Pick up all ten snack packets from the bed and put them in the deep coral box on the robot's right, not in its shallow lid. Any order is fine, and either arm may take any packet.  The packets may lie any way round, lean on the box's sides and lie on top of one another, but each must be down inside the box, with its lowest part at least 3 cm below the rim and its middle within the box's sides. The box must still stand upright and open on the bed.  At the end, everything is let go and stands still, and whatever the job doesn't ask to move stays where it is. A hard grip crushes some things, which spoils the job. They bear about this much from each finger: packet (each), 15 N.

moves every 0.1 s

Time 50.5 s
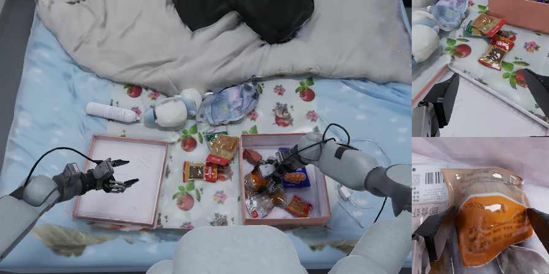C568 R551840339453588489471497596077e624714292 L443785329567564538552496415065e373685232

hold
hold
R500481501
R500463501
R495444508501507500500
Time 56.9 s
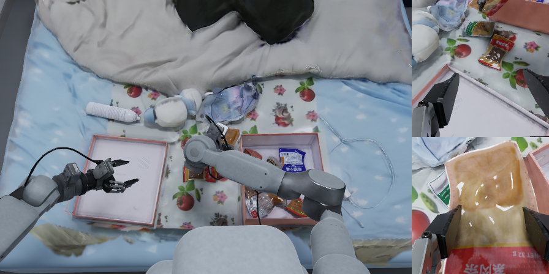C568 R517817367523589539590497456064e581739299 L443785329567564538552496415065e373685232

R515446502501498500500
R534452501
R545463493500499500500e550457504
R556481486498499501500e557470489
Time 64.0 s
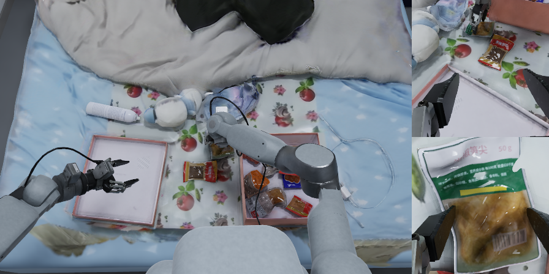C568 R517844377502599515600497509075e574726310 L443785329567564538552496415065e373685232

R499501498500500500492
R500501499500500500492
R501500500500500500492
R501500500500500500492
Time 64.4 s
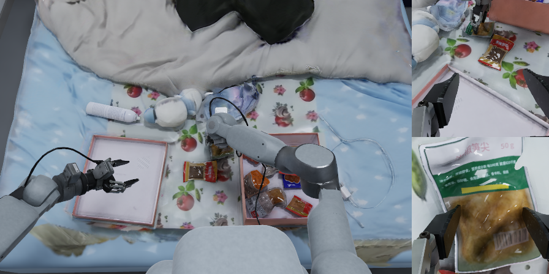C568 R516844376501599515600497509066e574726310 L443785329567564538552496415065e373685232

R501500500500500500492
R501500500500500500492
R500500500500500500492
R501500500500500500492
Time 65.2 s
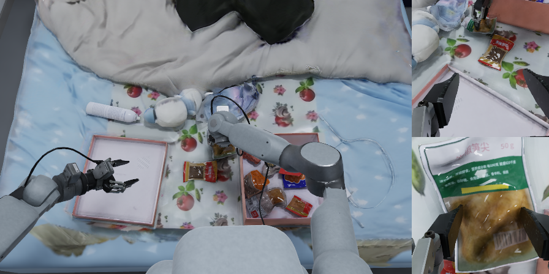C568 R518838375503599514600496508061e578724311 L443785329567564538552496415065e373685232

R494450503
R494448503
R495448503
R496449503
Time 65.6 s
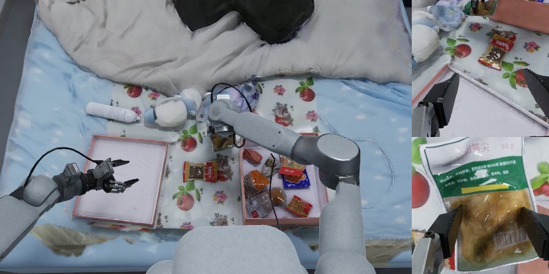C568 R517820376502599514600497508061e584716313 L443785329567564538552496415065e373685232

R496448503
R496448502
R497448502
R506453489502499501500e524471500
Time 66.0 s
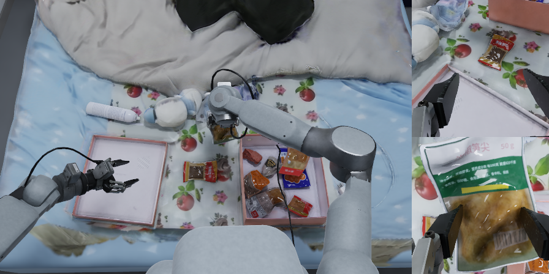C568 R518801375502599514600497508061e591708314 L443785329567564538552496415065e373685232

R516458477504500501500e537471494
R530476461505499500500
R532490450506498501500
R536499443505498501500
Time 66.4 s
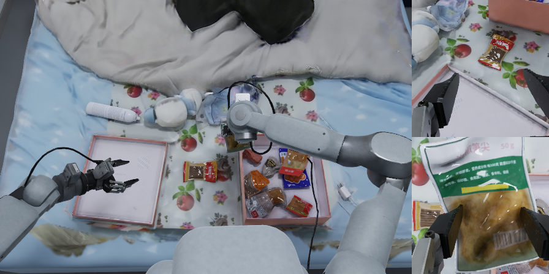C568 R531793361501598522600497507061e610701306 L443785329567564538552496415065e373685232

R534500440505497501500
R534500442505498501500
R533500441505498502500
R534500442505498502500
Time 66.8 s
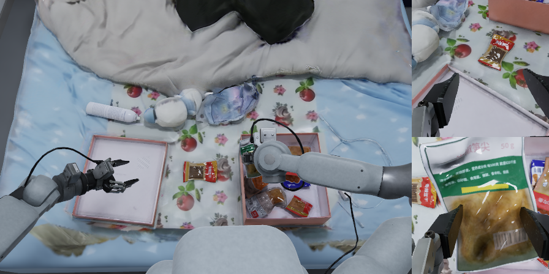C568 R547793340500595531600498508061e630700290 L443785329567564538552496415065e373685232

R534502441504498501500
R526521450503499501500
R518540459502499502500
R510558472
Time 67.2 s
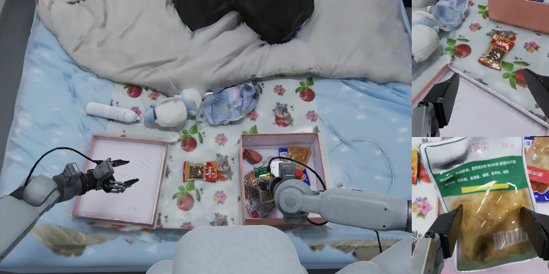C568 R556803324497593536600499509061e640702275 L443785329567564538552496415065e373685232

R504566484
R501562493e488536502
R502556494e489535498
R501543496
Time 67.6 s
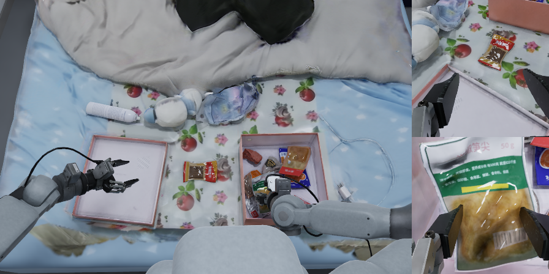C568 R557826320497594535600499509061e637713275 L443785329567564538552496415065e373685232

R500533498
R500524500
R500519498
R499510500500500500516
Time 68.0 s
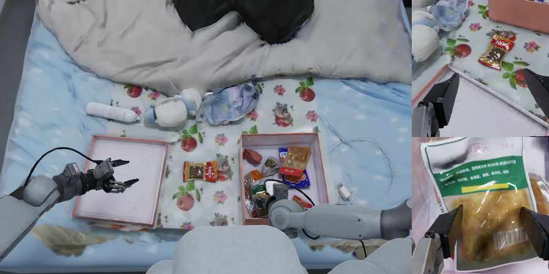C568 R558834319498594535600499509063e635717276 L443785329567564538552496415065e373685232

R499505501500500500516
R498501501500500500512
R498501501
R498500501
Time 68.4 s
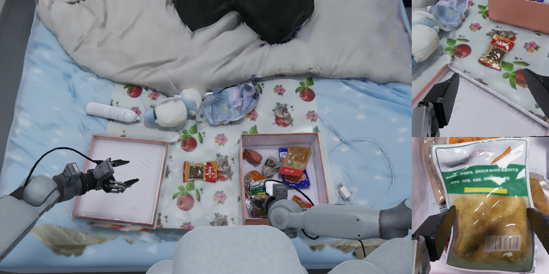C568 R557835320498594535600499509076e635717276 L443785329567564538552496415065e373685234

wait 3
R499481501 L517509505498505504507
R500462501 L533519509495509509507
R506443506 L552524515494514513515
R513435507 L558527518494516515511
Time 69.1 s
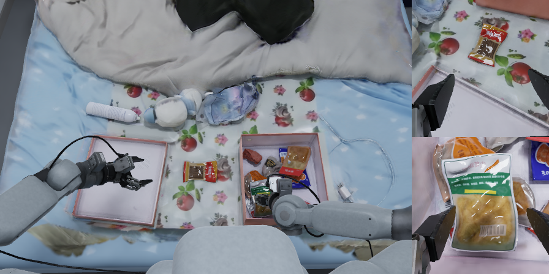C568 R560821319499594533600498509076e639710271 L456793333561575524541496409077e376687251

R530438512503499501500e529464458 L562528520495517516517
R540445515504499502500e529463447 L560529520495517517512e536516582
R554460515503501501500 L560531519496516516514e546520578
R557468517 L561533520497515515508
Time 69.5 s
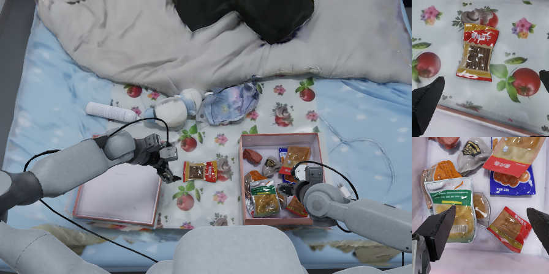C568 R577802324496593535600500510076e649695253 L480805341545589506520496402094e392692283

R564475519502500501500 L557537518498514515506
R567477521503501501500 L555538519499513514500
R572485520503502500500 L545537515499510512500
R570490521503501500500 L538532514500508510500
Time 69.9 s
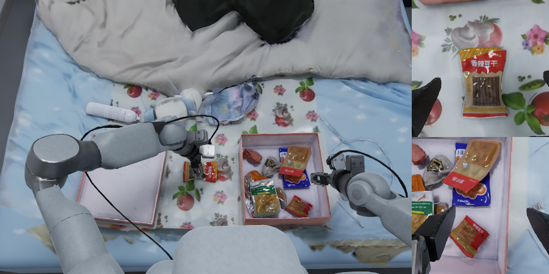C568 R602795331494592538599502511076e652685236 L501818347529596498503497400098e416698306

R564496517 L518519509500504506500
R556497515 L506507504
R531498509 L496502502
R514498504 Le502495502
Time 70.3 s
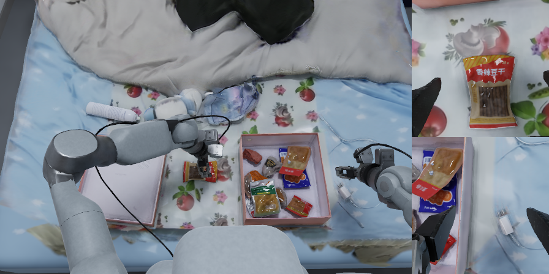C568 R619795335495592539600501509076e652683231 L504821349525597497502497400098e423700309

Le503495502
hold
hold
hold
hold
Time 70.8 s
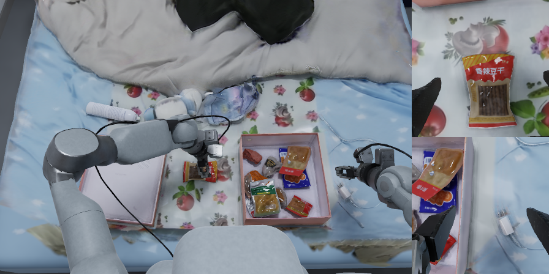C568 R619794335495592539600501510076e652683231 L504821349525597497501497400098e424699310

hold
hold
hold
L498515500
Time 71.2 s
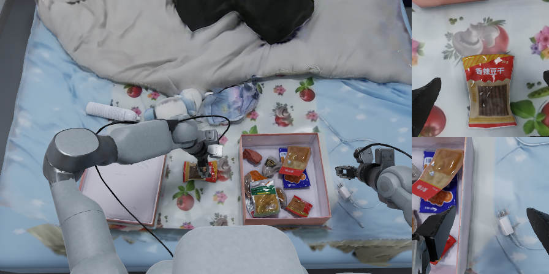C568 R619794335495592539600501510076e652683231 L504821349525597497501497400098e424699310

L497530499
L494540497
L495540498
L496532500
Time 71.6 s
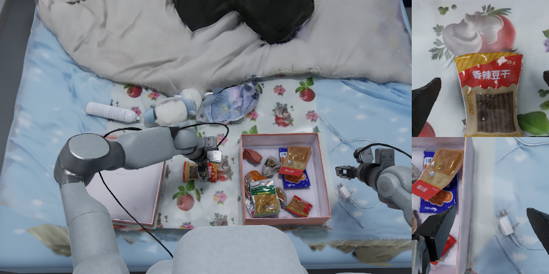C568 R619794335495592539600501510076e652683231 L504835349526597497501497400098e428707310

L496526500
L497518501500500501495
L498514500500500501495
L499508500500500500492
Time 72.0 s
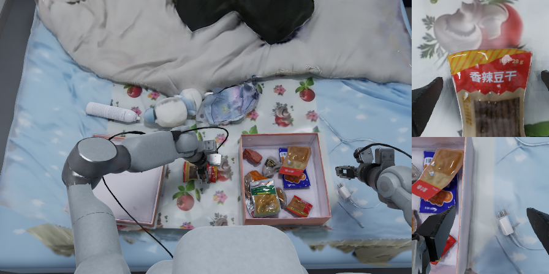C568 R619794335495592539600501510076e652683231 L504841349525597497501497400094e431711309

L498504500500500500492
L498502501500500500492
L498501500500500500492
L498501500500500500492
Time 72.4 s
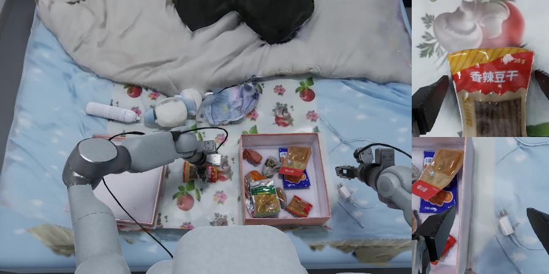C568 R619794335495592539600501510076e652683231 L503842349525597497501497400084e431712309

L499501499500500500492
L499501500500500500492
L499500500500500500492
L499500500500500500492
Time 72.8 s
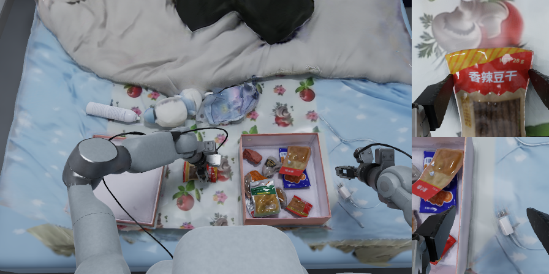C568 R619794335495592539600501510076e652683231 L503842349525597497501497400073e431712309

L499500500500500500492
L500500500500500500492
L500500500500500500492
L500500500500500500492
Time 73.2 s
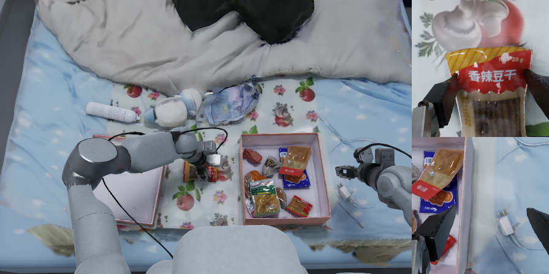C568 R619794335495592539600501510076e652683231 L503842349525597497501497400064e431712309

L500500500500500500492
L500500500500500500492
L500500500500500500492
L500500500500500500495
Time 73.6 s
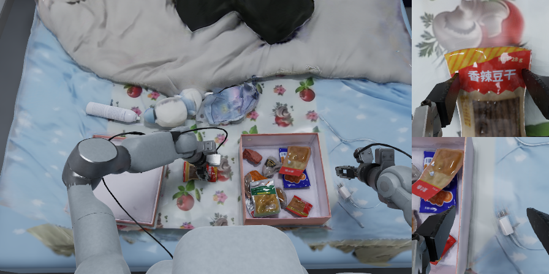C568 R619794335495592539600501510076e652683231 L503842349525597497501497400062e431712309

L500483500500500500506
L500465500
L502444503
L505433502
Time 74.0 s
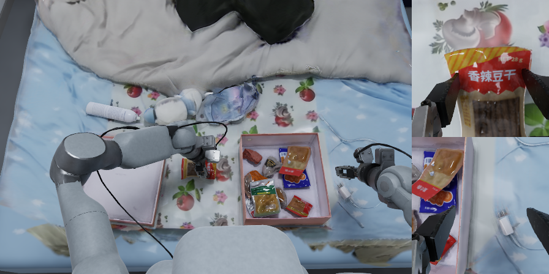C568 R619794335495592539600501510076e652683231 L502828348525597497501496400062e425703309

L514431497
L522434493501500498500
L539448484500500495500
L550461479501500494500
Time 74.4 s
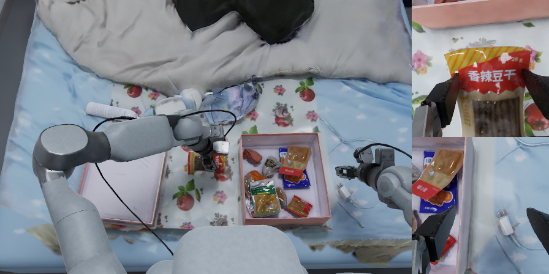C568 R619794335495592539600501510076e652683231 L512805345528596498503497400062e422692310

L559479472500500494500e519497509
L565490469500501494500e528502512
L562498470500501495500
L561499470500500494500
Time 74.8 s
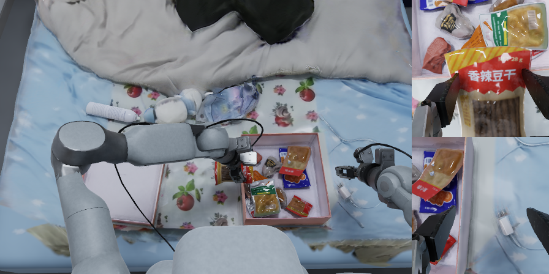C568 R619794335495592539600501510076e652683231 L533802336535594499503497400062e429694313

L563499469499499494500
L563499468499499494500e537514509
L558511470500500494500e540514507
L548525475501500495500
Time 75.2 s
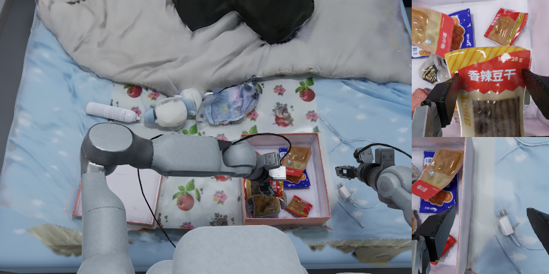C568 R619794335495592539600501510076e652683231 L559804323544590500504498400062e443702315

L523542483
L504548490
L492543500e509514497
L494533500e508509498
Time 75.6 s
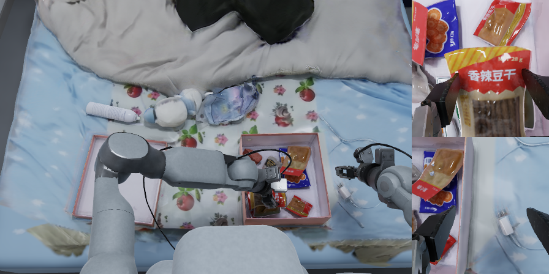C568 R619794335495592539600501510076e652683231 L562821320545589499505497400062e449711314

L496522501
L496518500
L499510499500500500516
L501504499500500500516
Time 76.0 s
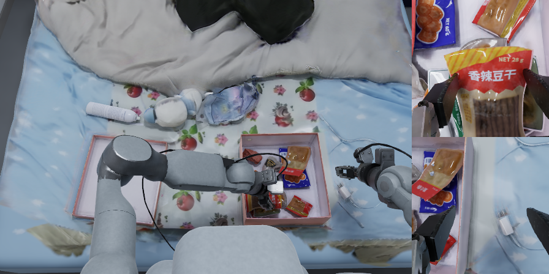C568 R619794335495592539600501510076e652683231 L560827320545590499505497400069e450714313

L502500500500500500512
L502500500
L502500500
hold
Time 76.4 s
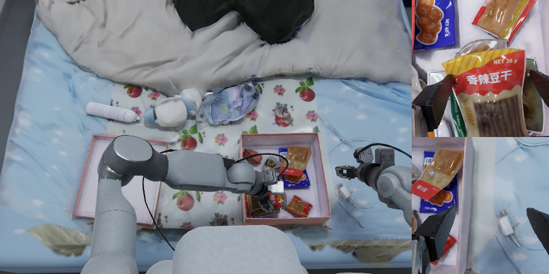C568 R619794335495592539600501510076e652683230 L560827320545589499505497400077e451714313

hold
hold
R483503490500492500500 L498482500
R467506479499484500500 L496464501
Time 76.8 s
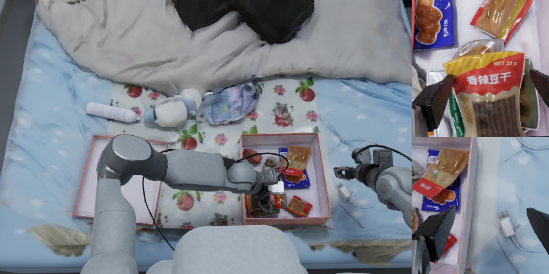C568 R618794335494592540599501514076e652682230 L560825319544590499505496400077e450713314

R450511465496479500500 L485447504501498497500
R444513461496476499500 L474442505501497496500
R440513459496475500500 L456452503500495495500
R440513458495475500500 L449460504501494494500
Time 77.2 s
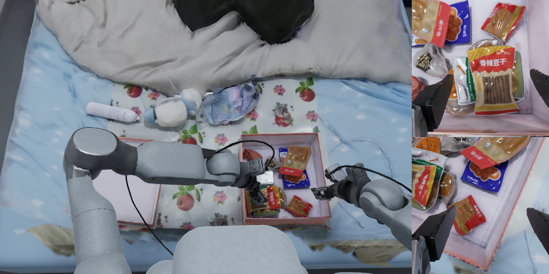C568 R596798320482593531587500549076e652683231 L547804321549587502511497401077e430701311

R440512459496474499495 L439473503501492494500e435468476
R439512460497474499495 L439477503501492493500e437470469
R438512459496475499494 L435482503501492494500
R439512459496474499500 L434483503501492494500
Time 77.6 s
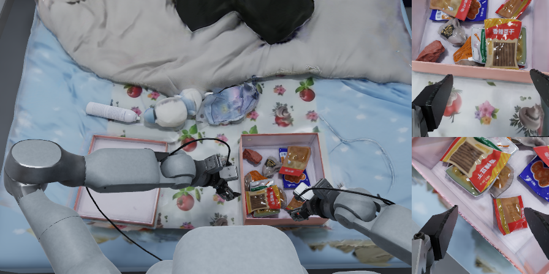C568 R576802307477595521568500573071e652686237 L526796323556582509521497402077e407692301

R439511459497474499500 L436482502501492494500
R441511458497475498500 L436482503501491494500
R442512460498475497500 L436483504502491493500e452494432
R444515462499474496500e469502591 L435484505502492494500e458498428
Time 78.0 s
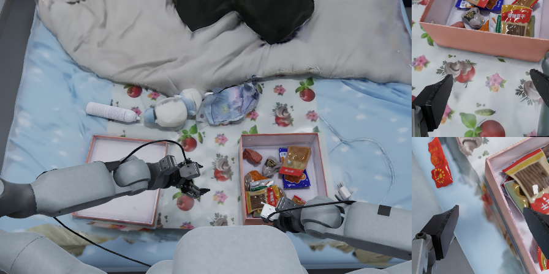C568 R550807291474596508534501594070e647692262 L497788324562576518532497405077e385687274

R449527462499478497500 L435488505502491494500
R455537467499483498500 L436488507502491494500
R464540470498488498500 L433494506502492495500
R470536476498491499500e457528544 L431496509503492495500
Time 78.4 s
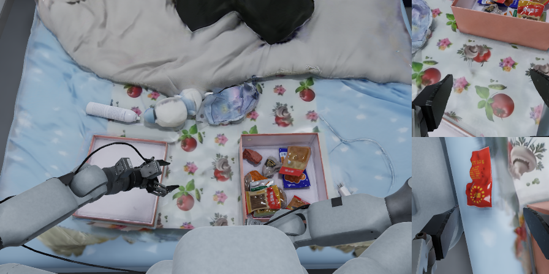C568 R533820280476597502512501599070e632701288 L473784326567569527541496409077e375685249

R484522487499495499500e470509531 L430499508502491495500
R498509495 L429501508502491496500
R502502502 L439502507503493497500
Re489488514 L447503506502494498500
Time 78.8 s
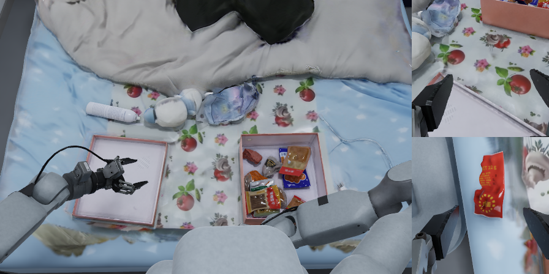C568 R531824278476597500510502600070e625703295 L449784329568564536550496413077e373685235

Re489488514 L470503502501497499500
R502501502 L487502501
hold
hold
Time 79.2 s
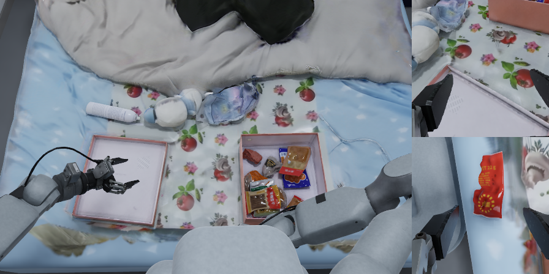C568 R531824278477597500509502600070e623701297 L443784329567563538551497414077e373685233

hold
hold
hold
hold
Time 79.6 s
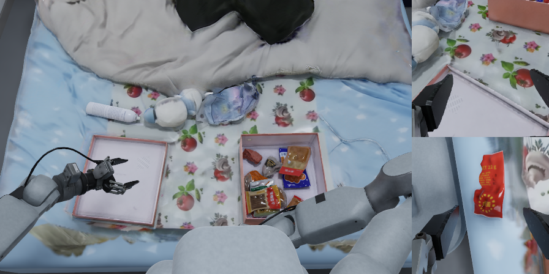C568 R531824278477597500509502600070e622701298 L443785329567563538551497414077e373685233

hold
hold
R499513499501500500500
R498527499502500500500
R500535496
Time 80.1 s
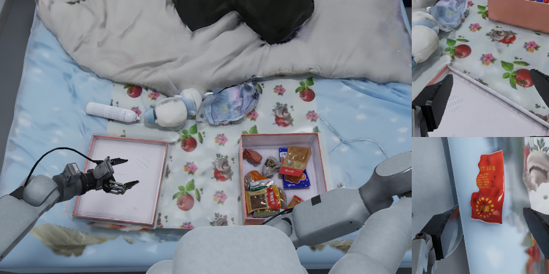C568 R530830278476597502509500600070e619704299 L443785329567563538551497414077e373685233

R501535496e477515513
R501529498e477509514
R503524499
R503517500501500499495
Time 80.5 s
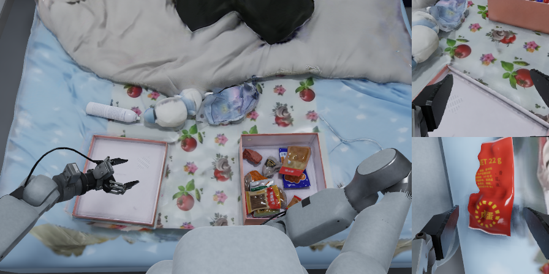C568 R530840278477597503510499600069e613709303 L443785329567563538551497414077e373685233

R502514498500499500495
R500507497500499500492e491501505
R501503499500500500492e493498505
R500500499500500500492
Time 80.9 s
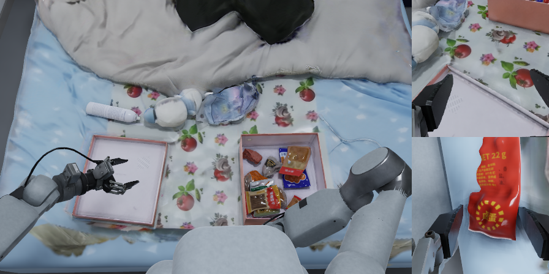C568 R530843278477597503509499600060e610710304 L443785329567563538551497414077e373685233

R500500499500500500492
R500500499500500500492
R500500498500500500492
R500500499500500500492
